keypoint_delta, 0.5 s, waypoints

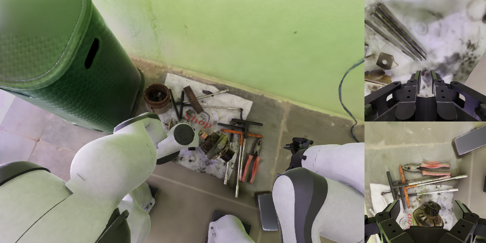R 326 586 -7, 1 100 3, -34 3 -94, 85. L -50 875 82, -17 99 2, 1 2 -100, 17. Camera 921, 0 98 21, 100 0 0

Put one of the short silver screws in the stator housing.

L496522502500499497499500497
